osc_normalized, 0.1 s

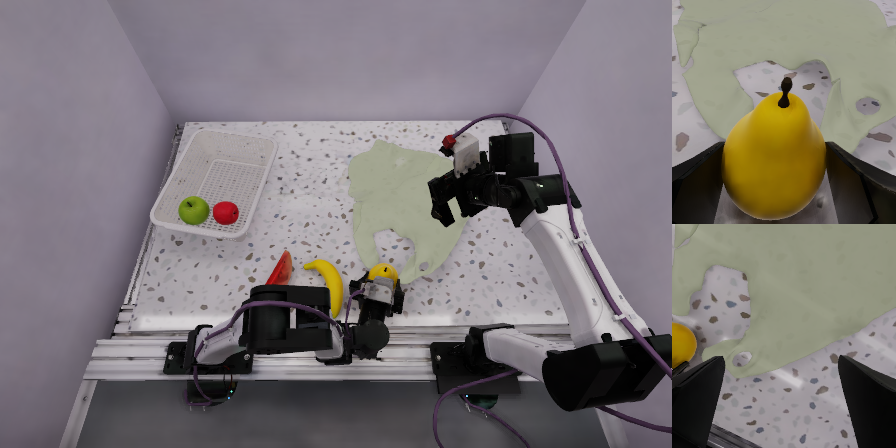R 294 -238 227, 59 31 -75, 53 -84 7, 87. L 182 -100 49, 96 -27 -3, -27 -96 11, 72. Camera -119 13 850, 50 0 -87, 0 -100 0

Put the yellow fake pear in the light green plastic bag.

[0.000, 0.000, 0.000, 0.000, 0.000, 0.000, -1.00, -0.002, -0.002, 0.001, 0.005, -0.001, -0.001, 0.29]
